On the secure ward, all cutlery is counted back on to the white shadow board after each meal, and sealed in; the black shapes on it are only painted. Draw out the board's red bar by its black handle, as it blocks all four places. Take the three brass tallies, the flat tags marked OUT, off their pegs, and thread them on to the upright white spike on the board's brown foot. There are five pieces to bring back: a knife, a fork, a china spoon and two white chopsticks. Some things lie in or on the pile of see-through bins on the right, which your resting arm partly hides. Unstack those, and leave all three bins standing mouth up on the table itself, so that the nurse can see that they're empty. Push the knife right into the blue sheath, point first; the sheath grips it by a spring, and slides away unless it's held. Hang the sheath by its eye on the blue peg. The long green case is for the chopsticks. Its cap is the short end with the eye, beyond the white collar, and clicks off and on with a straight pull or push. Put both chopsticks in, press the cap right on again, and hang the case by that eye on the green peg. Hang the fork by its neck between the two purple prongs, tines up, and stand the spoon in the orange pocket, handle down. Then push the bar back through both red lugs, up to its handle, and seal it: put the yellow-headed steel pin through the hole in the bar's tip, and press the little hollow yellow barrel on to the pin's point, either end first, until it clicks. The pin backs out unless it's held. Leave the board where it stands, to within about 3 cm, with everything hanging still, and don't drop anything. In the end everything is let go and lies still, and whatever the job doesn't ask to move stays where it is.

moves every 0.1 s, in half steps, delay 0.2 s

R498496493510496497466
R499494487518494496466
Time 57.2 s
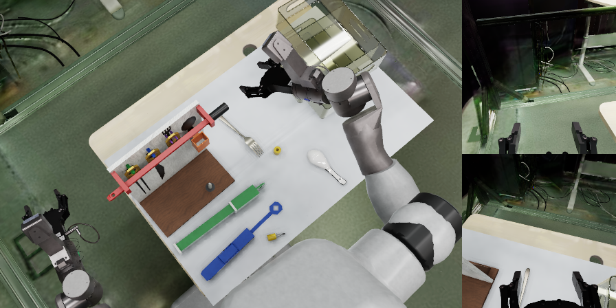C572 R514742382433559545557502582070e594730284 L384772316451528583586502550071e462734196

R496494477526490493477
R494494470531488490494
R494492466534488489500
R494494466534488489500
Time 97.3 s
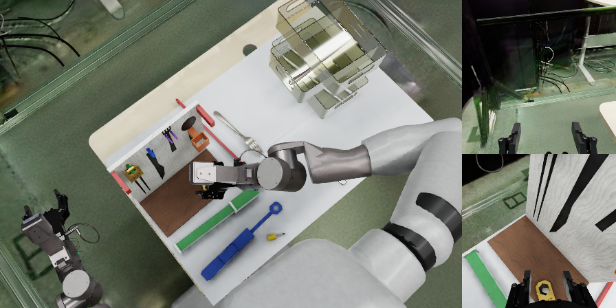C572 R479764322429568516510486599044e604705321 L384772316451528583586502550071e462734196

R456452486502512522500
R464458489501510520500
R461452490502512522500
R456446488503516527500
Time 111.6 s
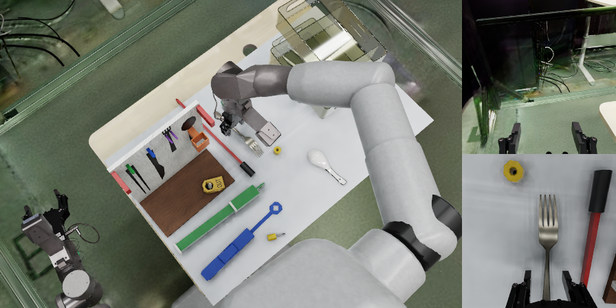C572 R504796370501600499428500431036e563685343 L384772316451528583586502550071e462734196

R502514494
R502516494
R502514494
R501514496500498500500e489494500
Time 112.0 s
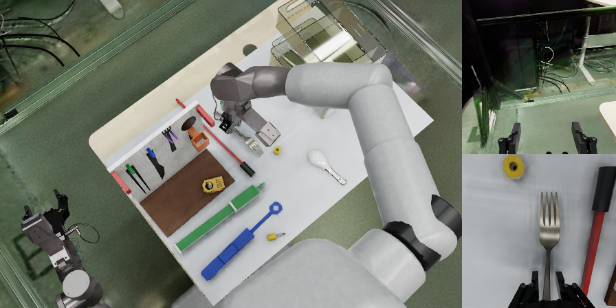C572 R504799370500600499428500430023e562686343 L384772316451528583586502550071e462734196

R501514496e489494502
R502510501
R500500500
hold
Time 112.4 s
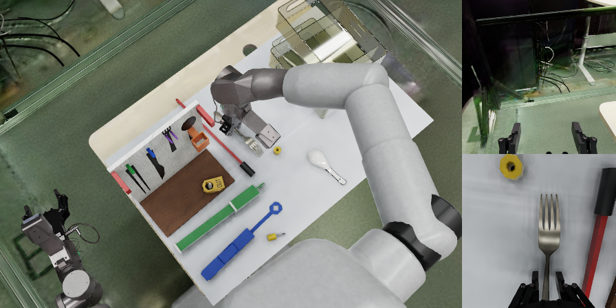C572 R504800370500600499429500430022e560686343 L384772316451528583586502550071e462734196

hold
hold
R501500498500500500478
R503500497500500500478
R501500496500500500488
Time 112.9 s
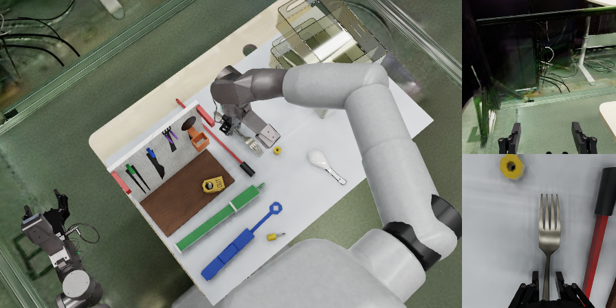C572 R504800370501600500429500430013e560686343 L384772316451528583586502550070e462734196

R503500499500500500494
R501500498500500500494
R501500498500500500494
R501470498
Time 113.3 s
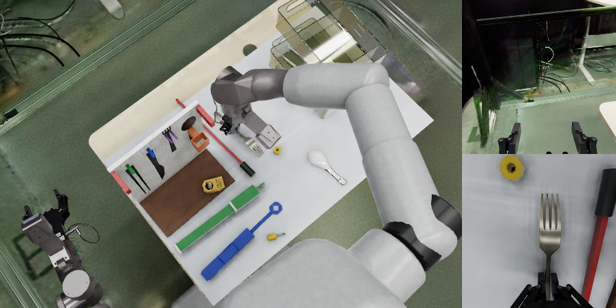C572 R504800369501600500429500430008e561685343 L384772316451528583586502550070e462734196

R501442498
R492428493492510510494
R485430482484520515494
R489448477481524516494
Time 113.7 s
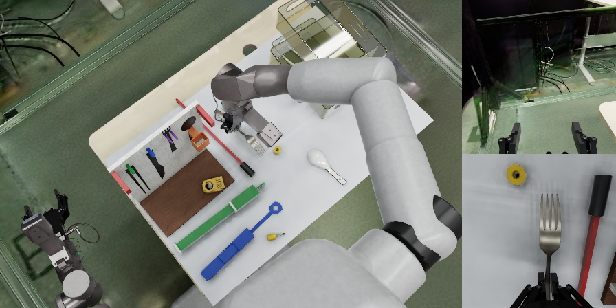C572 R504792368499600497427497432008e565682344 L384772316451528583586502550070e462734196

R488464474480526518494
R491474473480528518494
R491478473480528518494
R492480469480528518494
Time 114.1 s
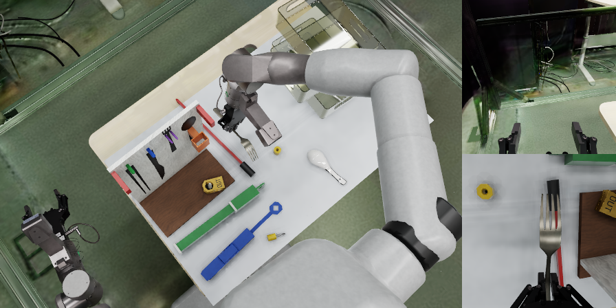C572 R501783363485598485417479449008e574679345 L384772316451528583586502550070e462734196

R492482469478528518494
R492480469478526518494
R492480471478528518494
R492478469478528518494
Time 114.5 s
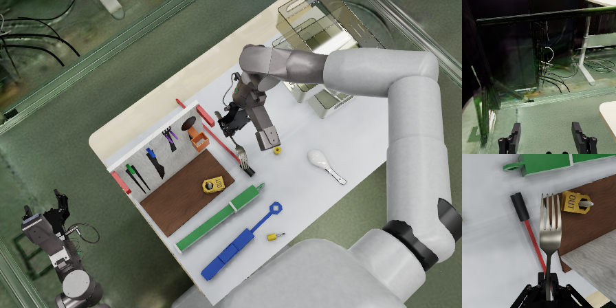C572 R499779357469592476412462470008e582678344 L384772316451528583586502550070e462734196

R494478470480528518494
R494478470480526518494
R494478470478526518494
R493476472478528518494
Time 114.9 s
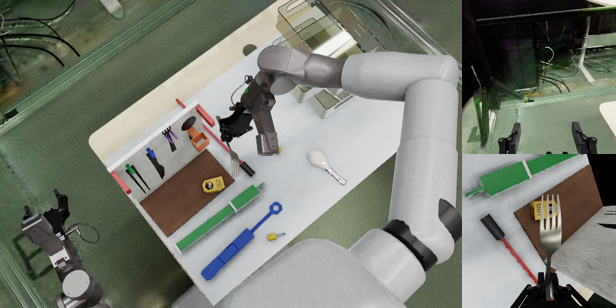C572 R497775352452583471415448494008e590678342 L384772316451528583586502550070e462734196

R496474471478528518494
R498476471479524516494
R496478475482522515494
R496480477484522513494
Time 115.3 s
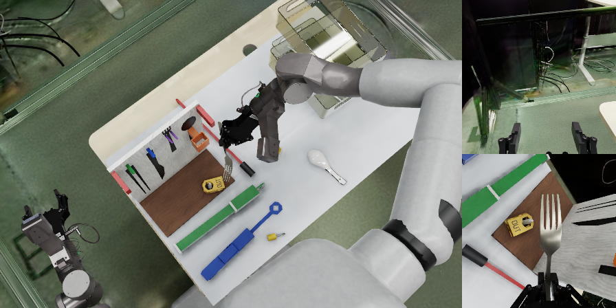C572 R496770347436571470423439519008e598678339 L384772316451528583586502550070e462734196

R498480478484520513494
R496476475482522515494
R492474476479526516494
R492474471478528518494
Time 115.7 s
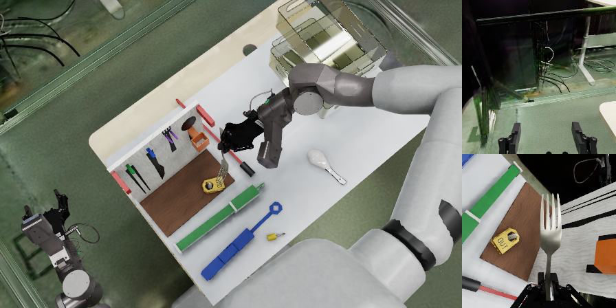C572 R494765343425561474434435538008e604678336 L384772316451528583586502550070e462734196

R492476471478528518494
R492478469477526515494
R492478469477526515494
R490478471478526518494
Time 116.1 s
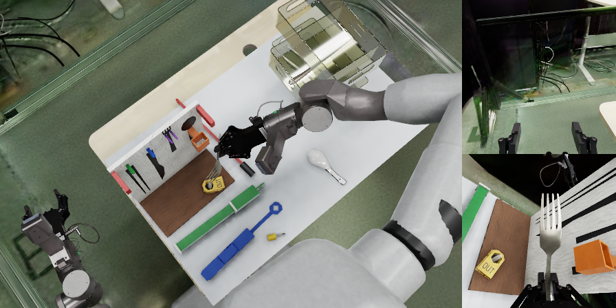C572 R491760339414547482452436560008e608678333 L384772316451528583586502550070e462734196

R489482468479526516494
R490486471481524512494
R489486472482520513494
R488484476482520513494
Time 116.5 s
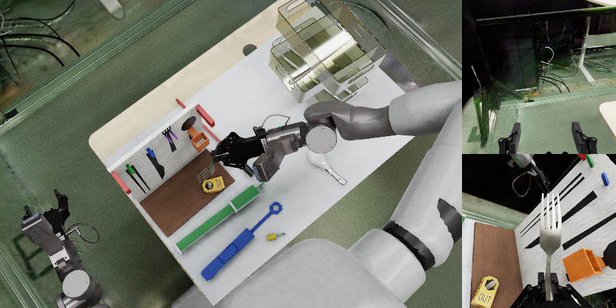C572 R489755334407535494473441576008e610679332 L384772316451528583586502550070e462734196

R486484475480522514494
R484478475479524516494
R483478477479526516494e497530490
R481476478477526517493e495534490
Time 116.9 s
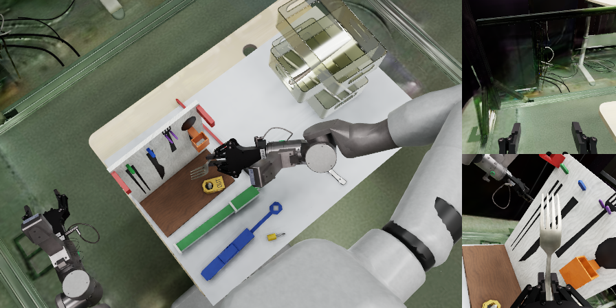C572 R486751332404525507492449586008e609682331 L384772316451528583586502550070e462734196

R482476480477526517494
R482474485478526518494
R481470489478528518494
R479468492478528518494
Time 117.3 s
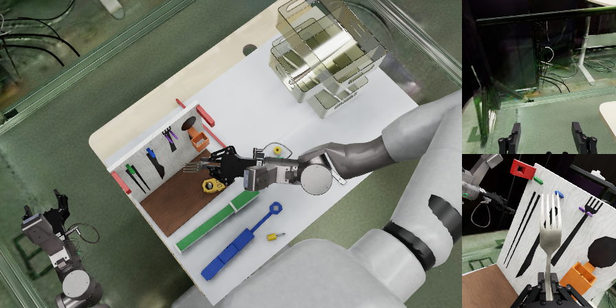C572 R483747330404516523516463591008e607688330 L384772316451528583586502550070e462734196

R479466492478526519494
R481466495480526520494
R480466497480526520494
R479466499478526519494
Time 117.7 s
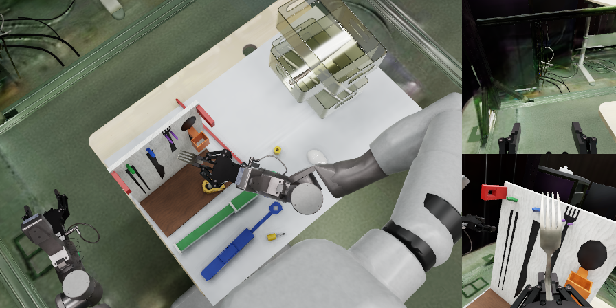C572 R479741330409509541538479590008e603696329 L384772316451528583586502550070e462734196

R478466500478528519494
R479474505486518514494
R481486506493508506494e493524485
R489492513497504503493e501516485
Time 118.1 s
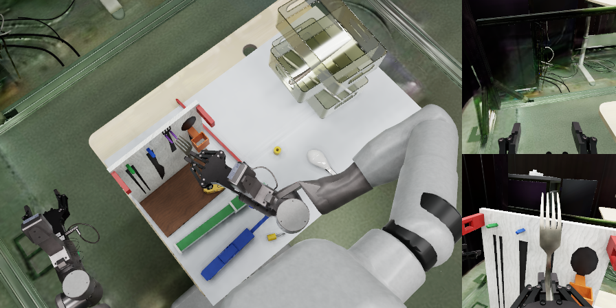C572 R475735330416505555555496584008e597703327 L384772316451528583586502550070e462734196

R491498512497504503494
R493498512497504503494
R491494512497504503494
R491492512497506503494
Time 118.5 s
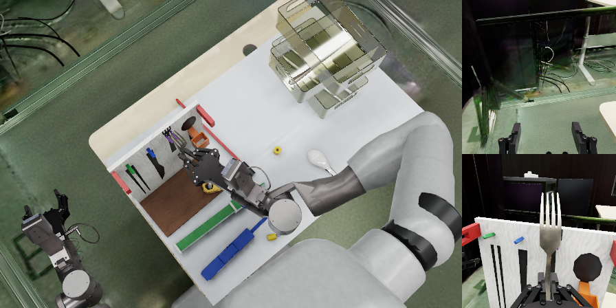C572 R473734333418505557557499582008e596706326 L384772316451528583586502550070e462734196

R495494509
R496496505e504508491
R499498504e507506492
hold
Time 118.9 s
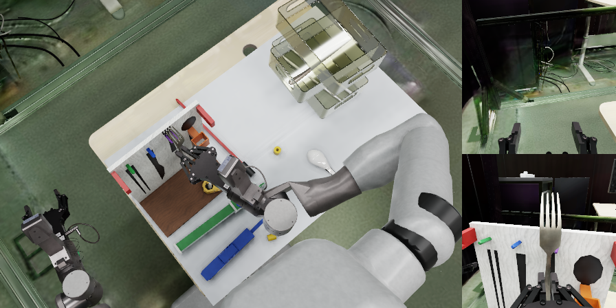C572 R472734334419505558559501581008e594707325 L384772316451528583586502550070e462734196

hold
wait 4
R496500505
R493502508
R493502508
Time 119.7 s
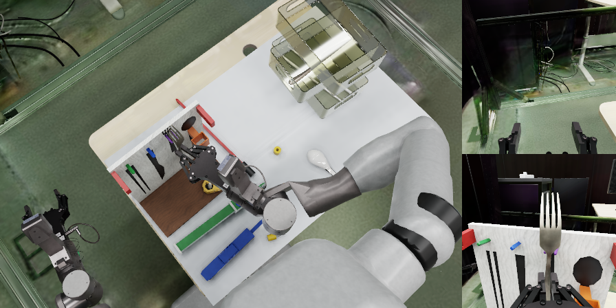C572 R471734334419505559559501581008e595708325 L384772316451528583586502550070e462734196

R492500510
R489498511
R491498512
R491498512
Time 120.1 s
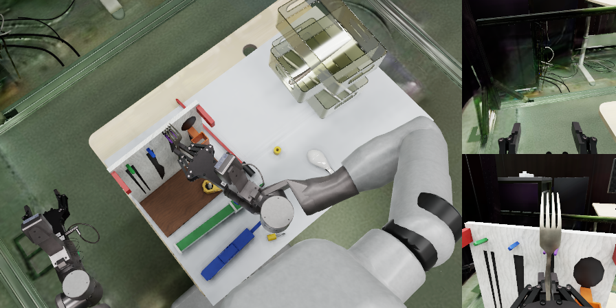C572 R470734336419505559559501581008e594708325 L384772316451528583586502550070e462734196

R491500512e500506494
R490498509e501508492
R495504509
R493508508
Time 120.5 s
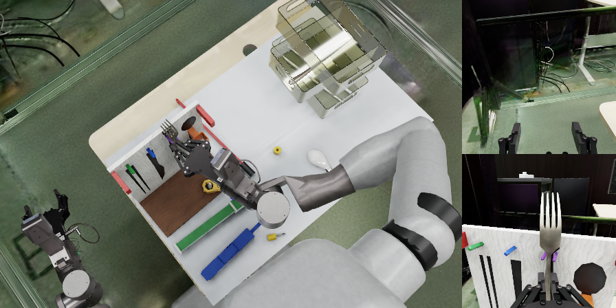C572 R468734338419504559559501581008e593709325 L384772316451528583586502550070e462734196

R495506507
R497506503
R499508502
R499506502
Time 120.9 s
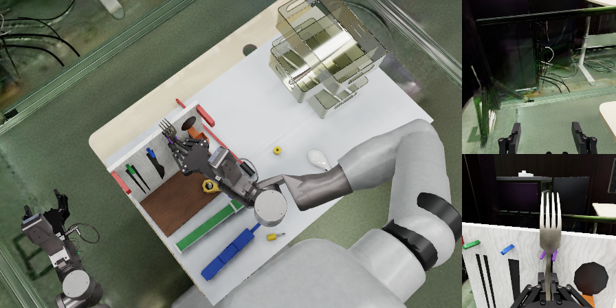C572 R467736339419505559559501581008e593710324 L384772316451528583586502550070e462734196

hold
hold
hold
R500502500500500500514
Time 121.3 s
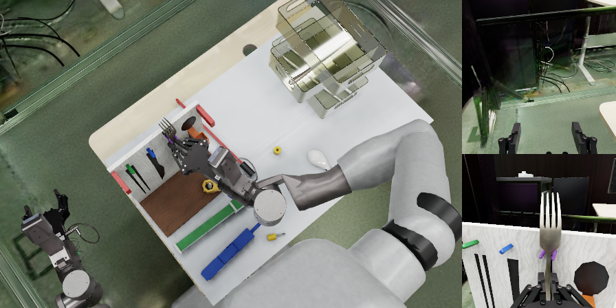C572 R467736339419504559559501581008e593710324 L384772316451528583586502550070e462734196

R500502500500500500514
R501502498500500500511
hold
hold
hold
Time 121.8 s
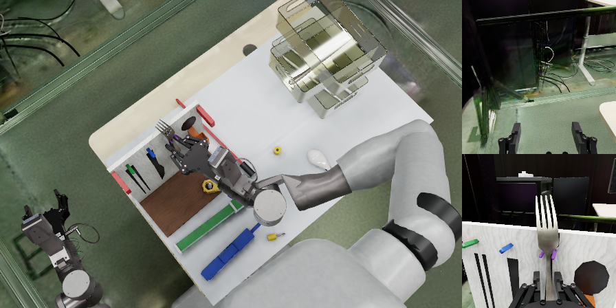C572 R467736339419504559559501581020e593710324 L384772316451528583586502550070e462734196

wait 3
R514500484500498500500
R530500466
R545518459492498488500
R551534459484498479500
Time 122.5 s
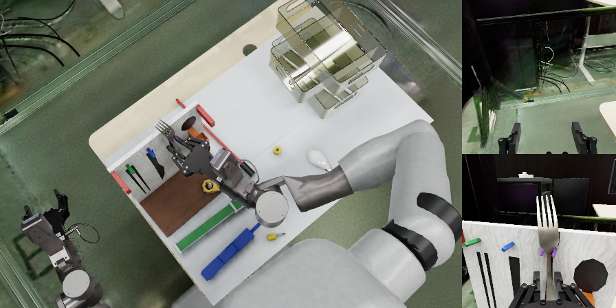C572 R470736336419504559559500581020e595709323 L384772316451528583586502550070e462734196

R534522477489500485500
R529528481487504482500e520500486
R530542481482508474500e517506483
R537548480477510470500
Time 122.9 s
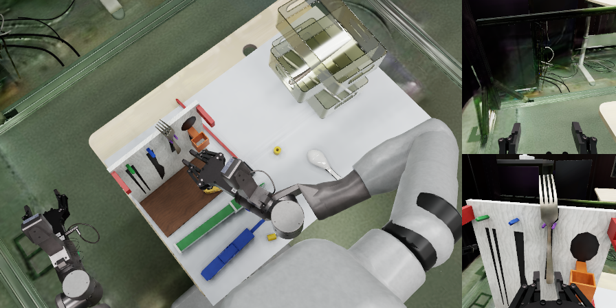C572 R478743331421520558559500581020e600707322 L384772316451528583586502550070e462734196

R537546480476510472500
R540544485476508472500
R543544488476508472500
R549540501478506473500e523492489
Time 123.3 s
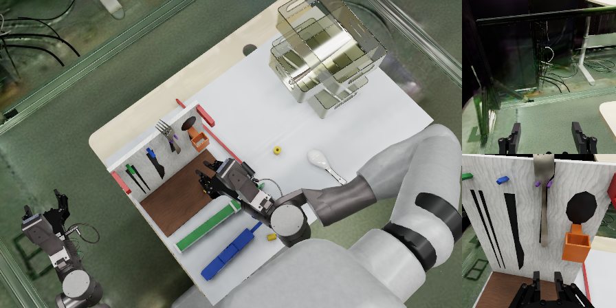C572 R486754326432547557564500576020e602708320 L384772316451528583586502550070e462734196

R554540505478504473500e529486492
R538524508485504484500
R537520514486504486500
R551530517481502482500
